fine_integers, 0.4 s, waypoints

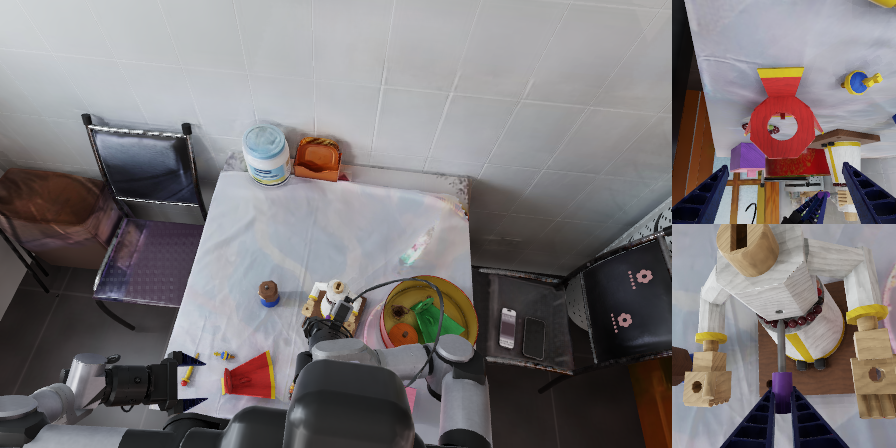R 354 35 143, 65 7 -75, -26 -92 -31, 13. L 170 336 106, 22 -67 -71, 95 31 0, 84. Camera 28 0 1264, 49 3 -87, 11 -99 2
35404,3451,14278,-27133,5260,-9896,1333,16977,33641,10565,14407,19726,-5923,8445

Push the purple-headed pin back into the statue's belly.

36201,3252,14406,-27099,5189,-9962,0,17025,33606,10551,14448,19561,-5884,8556
